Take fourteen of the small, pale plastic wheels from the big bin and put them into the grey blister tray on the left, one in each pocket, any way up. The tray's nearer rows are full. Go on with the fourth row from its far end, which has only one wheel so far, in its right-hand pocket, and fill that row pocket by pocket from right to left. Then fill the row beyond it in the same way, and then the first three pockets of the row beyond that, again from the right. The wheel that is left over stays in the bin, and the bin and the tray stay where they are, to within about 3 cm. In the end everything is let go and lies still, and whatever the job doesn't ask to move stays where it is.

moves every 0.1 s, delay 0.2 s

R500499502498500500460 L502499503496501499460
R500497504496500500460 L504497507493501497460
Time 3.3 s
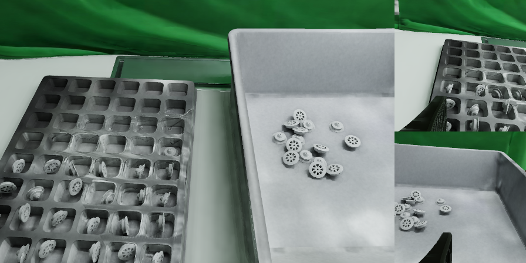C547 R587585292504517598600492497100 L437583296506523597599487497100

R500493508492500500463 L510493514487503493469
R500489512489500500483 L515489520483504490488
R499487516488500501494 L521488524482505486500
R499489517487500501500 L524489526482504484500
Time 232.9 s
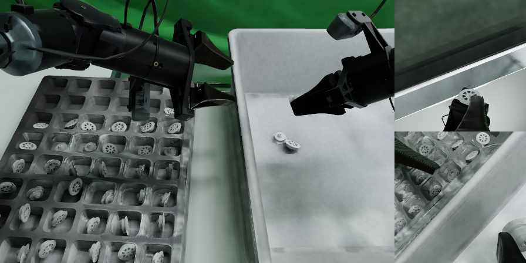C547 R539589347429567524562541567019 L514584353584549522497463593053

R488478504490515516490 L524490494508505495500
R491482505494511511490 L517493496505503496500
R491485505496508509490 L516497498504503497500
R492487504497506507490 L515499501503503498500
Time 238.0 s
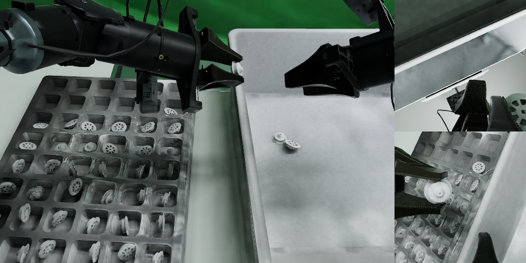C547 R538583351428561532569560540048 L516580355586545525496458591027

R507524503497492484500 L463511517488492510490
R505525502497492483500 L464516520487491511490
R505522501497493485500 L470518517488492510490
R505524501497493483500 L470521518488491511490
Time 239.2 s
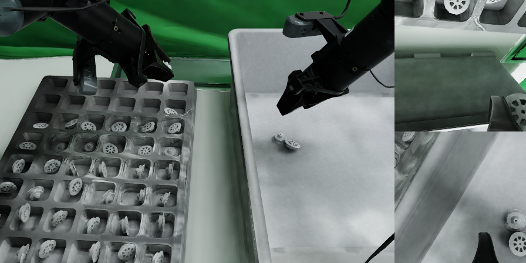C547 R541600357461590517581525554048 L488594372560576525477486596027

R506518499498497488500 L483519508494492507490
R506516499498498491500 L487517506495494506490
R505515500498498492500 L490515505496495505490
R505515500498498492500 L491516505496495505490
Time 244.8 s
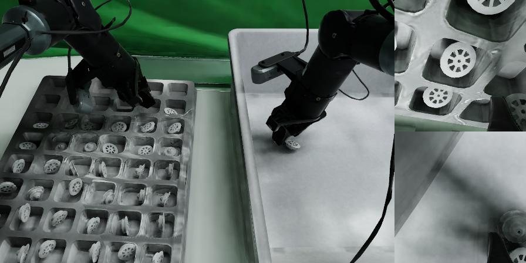C547 R541619357483598509580508559033 L478615376542589519464497593027

R496503503 L503505502
R496502503 L503504502
R496502503 L503504502
R497502503 L503504502
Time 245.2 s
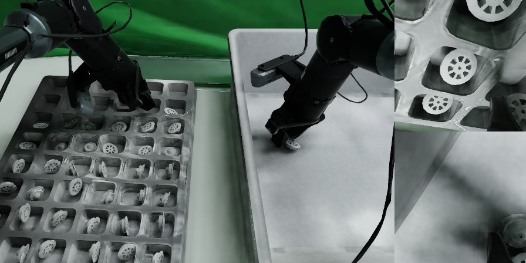C547 R541620357484598509580508559033 L478616376542589519464497593027

R497501503 L502504502
R497501502 L502503502
R497501502 L501502501
R497501502
R497501502
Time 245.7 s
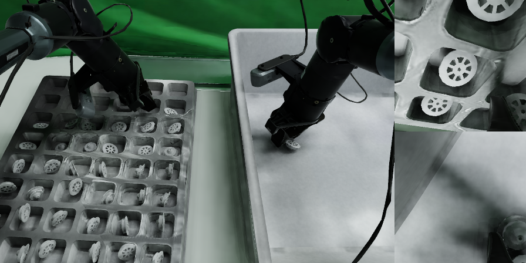C547 R541621358483598510580508559033 L479617376542589519464497593027

R497501502
R497501502
R497500502
R497500501
R498499501
R498499501
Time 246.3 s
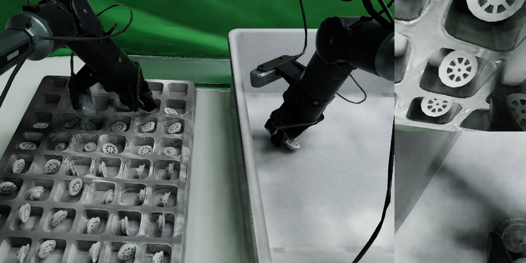C547 R541621358483598510580508559033 L479617376543588519464497593027

R498499500
R498499500
R498499501
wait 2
R498499500
R498498501501500500474 L500500500501500500514
R497498501501500500474 L500500500501500500511
R498498501501500500488 L500500500500500500508
R498498501501500500489
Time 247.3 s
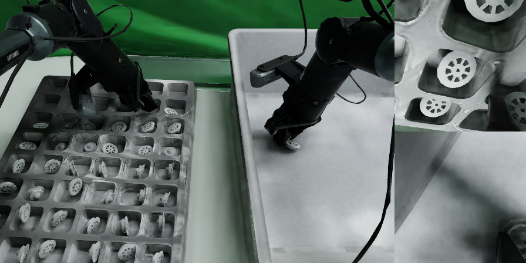C547 R541621358483598510581508559019 L479617376543588520464497593033

R498498501501500500489
R498498501
R498498501
hold
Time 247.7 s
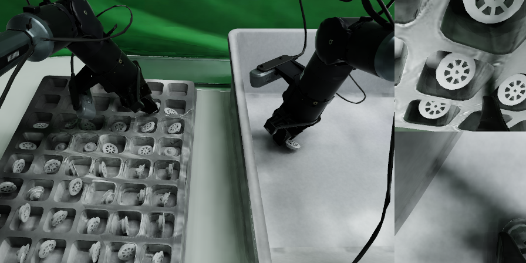C547 R541621358483598510580508559019 L479617376543588520464497593037

hold
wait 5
R502489499501501502490 L501490499502501499517
R503479497502502503490 L502480498504502498517
R503468495502504510490 L509465493507505494509
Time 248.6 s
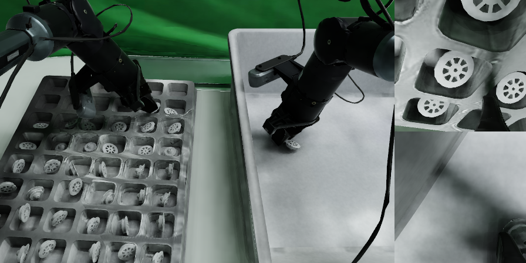C547 R540621358483598510580508559019 L479617377543588520464496593041

R503461492501506516490 L516453488511508490500
R503461491500508521490 L523452482512511487500
R502463490500508522490 L528456480513512486500
R500466490501507522490 L530463478513511486500
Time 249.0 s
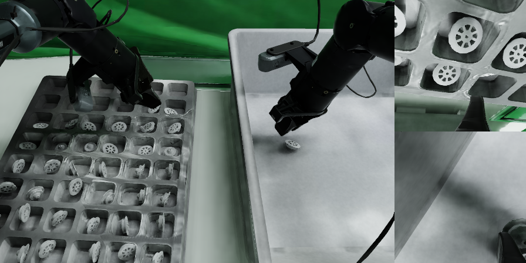C547 R540612357473595513582515555019 L482607374550584522469493595053

R498468490501507523490 L531467477513511487500
R497470489501507522490 L534470475513511487500
R497470490501507521490 L536472474513511487500
R498477492501506516490 L528479481510507491500
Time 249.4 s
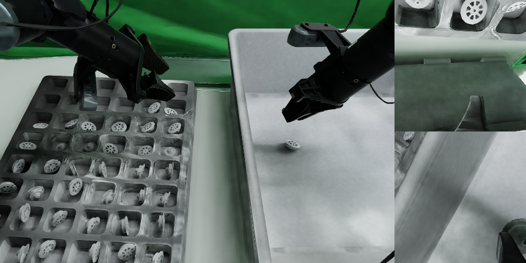C547 R541601354453586517581535548019 L490596367565572525480485597053

R497477492502506515490 L528480482510506491500
R496476491502506516490 L530480480511507491500
R497478492502505514490 L527482482510506492500
R494476494502505515490 L531481483511506492500
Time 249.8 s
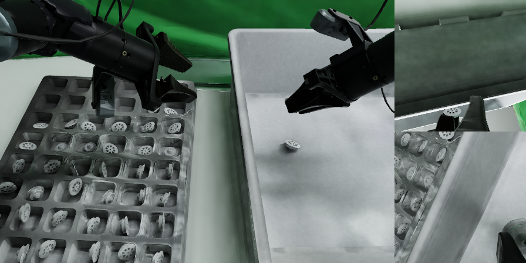C547 R539594351439576522576549542019 L500590360575561525487477596053

R492474494503505516490 L534481483512506492500
R492475494503504515490 L532483484511506493500
R491478496504503513490 L535485486511506493500
R490481498503502511490 L535487489510505493500
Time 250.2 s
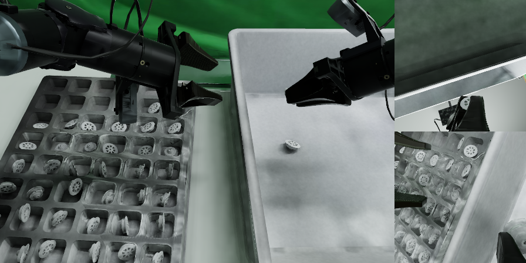C547 R537587350429565527570560539019 L510585354582551525492468594053

R490484499503502509490 L534489491510505494500
R492488499503501507490 L526493493507504496500
R493491499502500505490 L521499496504503498500
R493492499502499504490 L519500499503502498500
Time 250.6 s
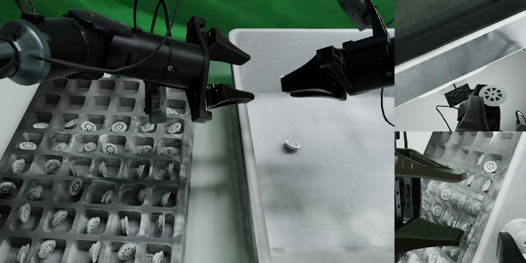C547 R534582350423556531564567538019 L521581351588542525495458591053

R493494499501499504490 L518500501503502499500
R493494499502499503490 L516500501503502499500
R494495499501499503490 L514500501
R495496499 L510500500
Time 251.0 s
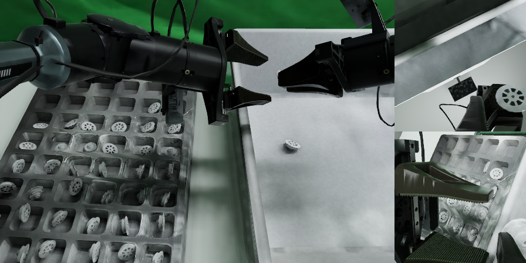C547 R533580350422553533562568538019 L526580350589539523497455589053

R497497499 L510500501502501499500
R498497499 L510500501
R498498499 L511501501
R498498499 L510501500
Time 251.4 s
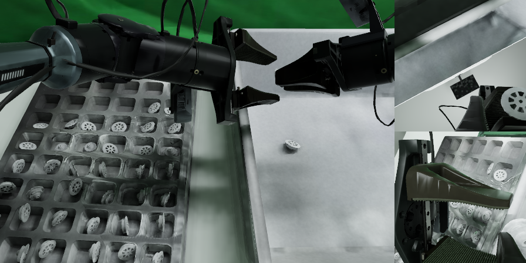C547 R532580350421552533562569539019 L529580351590538522498454589053

R498498499 L507501500
R498498499 L504500500
R498498499 L503500500
R498498499 L503500500
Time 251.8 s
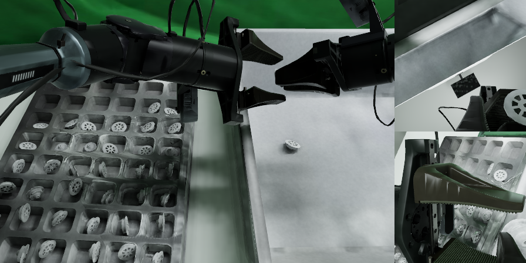C547 R532580350421552533561569539019 L531581351590538522498453588053

L503500500
L503500500
L502501500
hold
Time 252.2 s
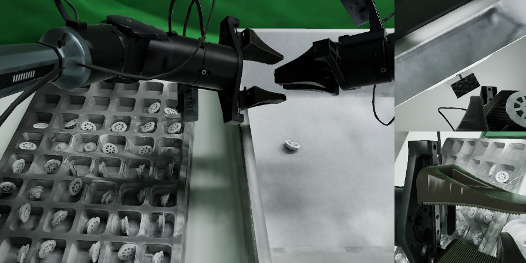C547 R532579350421551533561569539019 L531580351590538522498453588053

hold
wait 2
R500500499500500500508 L501500500500501500460
L502500501500501500460
L501499500500501500468
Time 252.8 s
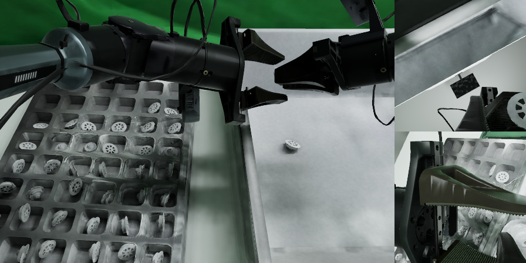C547 R531579350421551533561569539019 L532581351590538523498453588046

L501501498500501500481
L501501497500501500481
L501501497500501500481
L501501497
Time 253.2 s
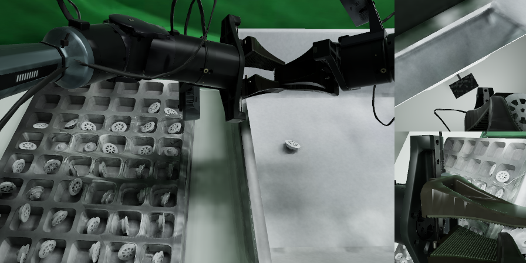C547 R531579350421551533561569539019 L532580352590537523497452588027

L501501497
L501501497
L501501497
L501501498
L501501498
L501501498
L501501498
L501501498
R500500499500500500529 L500501498
R500499499500500500529 L500501498
R504498498501501500516 L490498497499499501490
R508495498 L479495497498497501490
R513493497501503500500 L465494500495495502490
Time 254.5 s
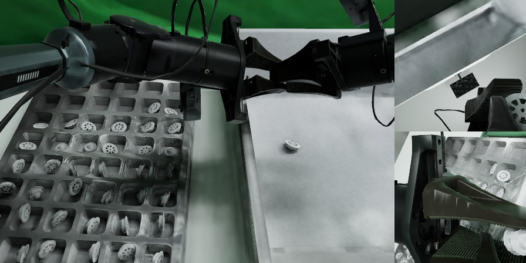C547 R531579350420551533561569539047 L532581351590537523498452588027

R516491497502504500500 L456492505494493503490
R518491496501505500500 L452493507493492504490
R519491496502505500500 L453499509491492506490
R520491496502505500500 L454503511490492507490
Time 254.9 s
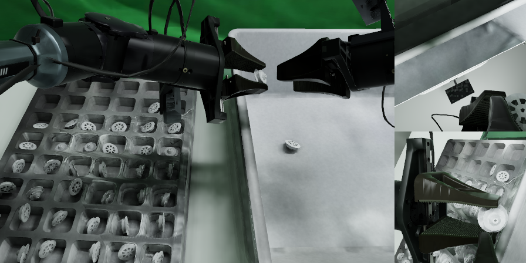C547 R534577348421550535561569539047 L523580352588541526494457590027

R519491497502505500500 L456505512489492507490
R520490497502505500500 L456506514489491507490
R520490496502505500500 L457505517490490507490
R519491496502505500500 L462503516491491507490
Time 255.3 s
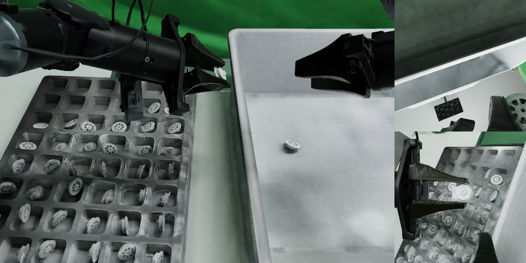C547 R539574346423550540563568537047 L509583356582550528488467594027

R519491495502505500500 L462506517490491508490
R520490495502505500500 L461511519489490509490
R517492496502505499500 L465513516489491508490
R515493496502504499500 L463517517489490509490
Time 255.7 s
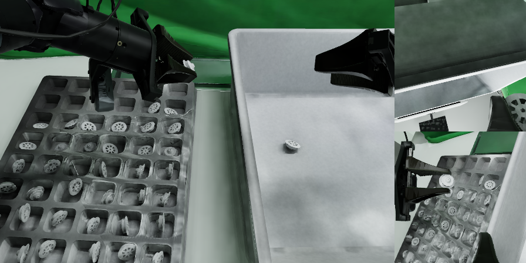C547 R544570344425549546565567535047 L497584361575558531480475595027

R514494496502504500500 L462518519489488509490
R513496497501503500500 L467515517490490508490
R511497499501503499500 L465517517490489508490
R509497499 L463520518490488509490
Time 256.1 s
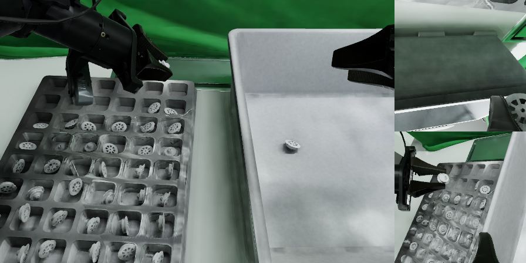C547 R548567343428547550567566534047 L487589367566568531472484595027

R508498499 L467518515491488508490
R507500500 L466521515491488509490
R505502499 L467523514491488508490
R503502499 L469523514491489508490
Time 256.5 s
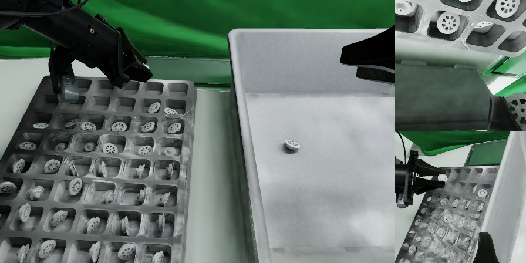C547 R550566343429547552568565534047 L479595372557576531462490592027

R503502499 L475516510493492506490
R503502499 L480515507494494505490
R503502499 L483514505495494504490
R503502499 L484515505496495504490
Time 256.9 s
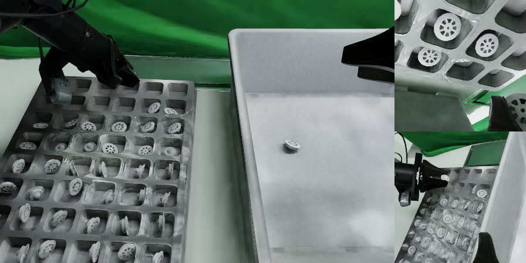C547 R551566343429547552568565534047 L472601376549582530455495589026

R503502499 L485514505496495504490
R502501499 L486511505497496504490
L487507504498496503490
L489506502498497503490
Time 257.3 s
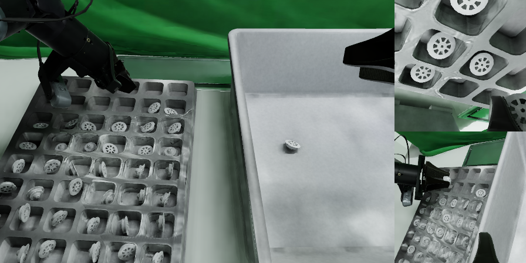C547 R551566342429547552568565533047 L470606377546584528452497587026

L489507502498497502490
L490509502497497502490
L490509503497498502490
L490505502498498502490
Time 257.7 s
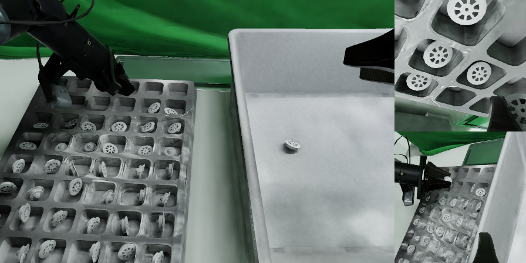C547 R551566342429547552568565533047 L469608377544585527450498587026

L490502502
L490501502
L491500501
L491500501
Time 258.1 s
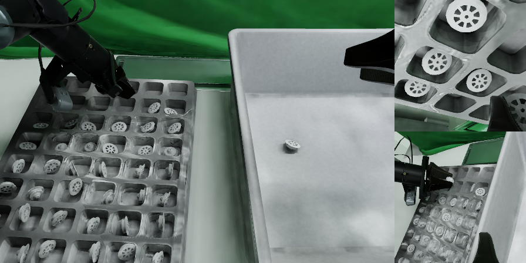C547 R551566342429548552568565533047 L469610377544586526450500587026

L491501501
L491501501
L491500501
L491500501
L491500501
L491501501
L491501501
L492500501
L493500501
L494500501
L494500501
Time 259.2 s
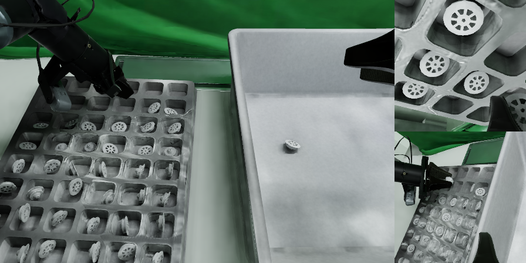C547 R551566342429548552568565533047 L468610377543586526450500586026

L494500501
L494500501
L494500501
L494500501
L495500501
L497500500
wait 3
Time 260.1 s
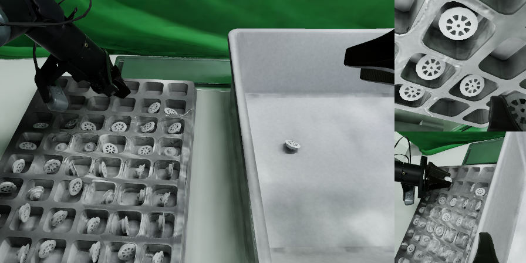C547 R551566342429548552568565533047 L467610378543587526449499586026

L500506500
L500510500
L499513500
L500515499
L500514501
L500512501
L501511502
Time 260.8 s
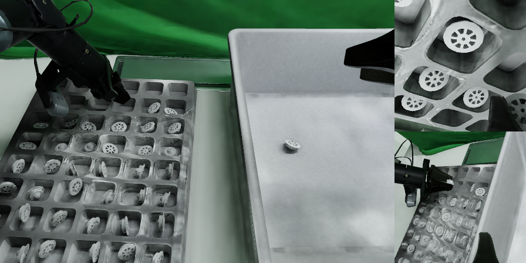C547 R551566342429548552568565533047 L466613376542587524449501586026

L501510502
L501507502
L501505502
L502503502
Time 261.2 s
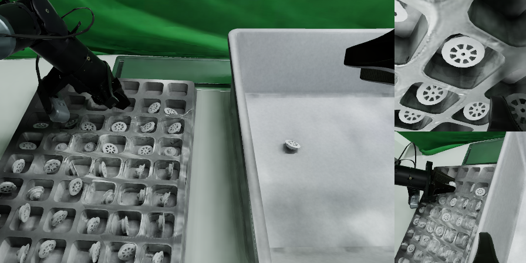C547 R551566342429548552568565533047 L466616376542588524449500586026

L502502502
L502502502
L502502501
L502502501
L502502501
L502501502
L502501502
L502501502
L502501502
L502501502
L501501501
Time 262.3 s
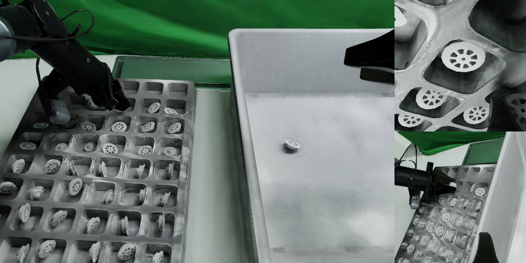C547 R551566342429548552568565533047 L466617376542588524449500586026

L501502501501500499514
L500502500500500500511
L500501500500500500508
hold
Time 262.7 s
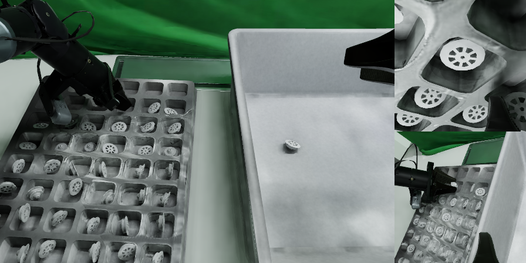C547 R551566342429548552568565533047 L466617377543587525449500586033

hold
hold
hold
L499489500502500500500
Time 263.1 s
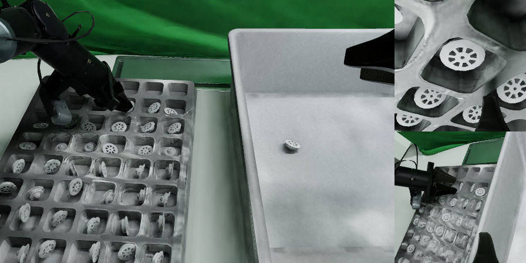C547 R551566342429548552568565533047 L466617377543587525449500586037

L498477499504500500500
L494456494505500499500
L489437489506501499500
L481430480504500499500
L476434470
L482457475
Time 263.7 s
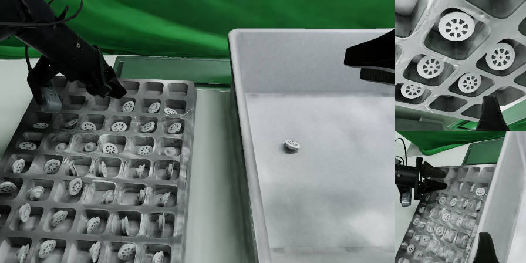C547 R551566342429548552568565533047 L464605376543585530449496586037

L490479485
L496493492
L499498494
L499497495
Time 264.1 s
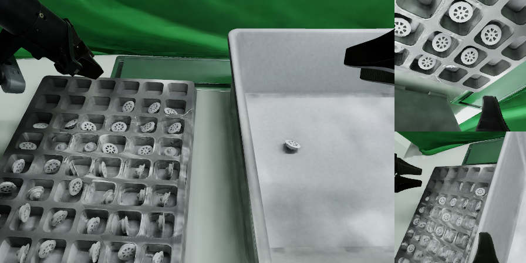C547 R551566342429548552568565533047 L458591370544584531448495585037

L500496496
L500496497
L499496497
L499496497
L499496497
L499496497
L499496497
L499496497
L500496497
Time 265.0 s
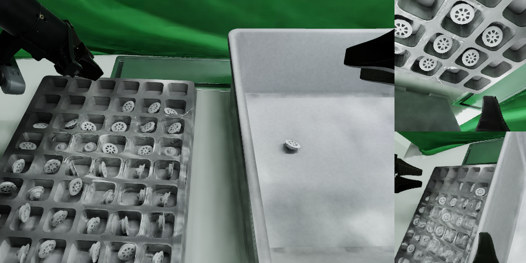C547 R551566342429548552568565533047 L458592370544584531448496585037

L500497498
hold
hold
hold
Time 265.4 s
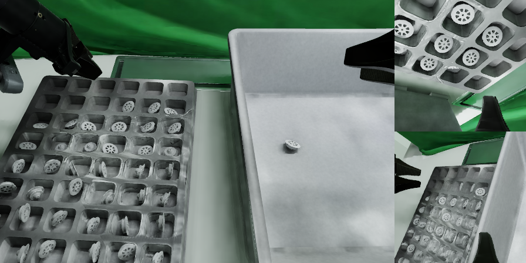C547 R551566342429548552568565533047 L458591370543585531448495585037

hold
hold
hold
hold
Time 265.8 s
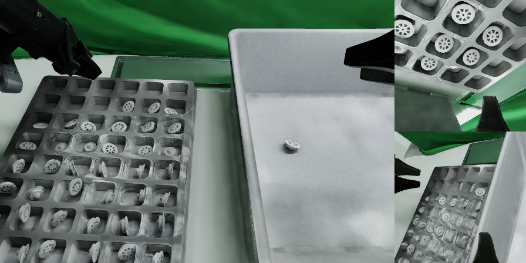C547 R551566342429548552568565533047 L458591369543585531448495586037

hold
hold
hold
hold
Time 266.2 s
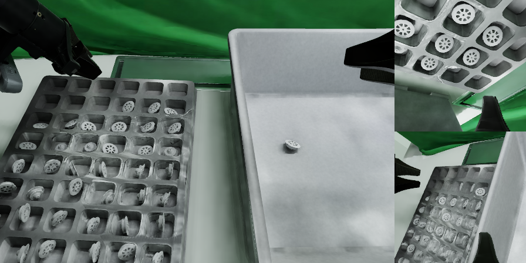C547 R551566342429548552568565533047 L458591369543585531448495586037

hold
hold
hold
hold
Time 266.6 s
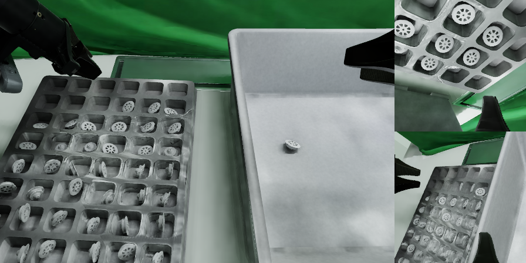C547 R551566342429548552568565533047 L458591369543585531448495586037

done
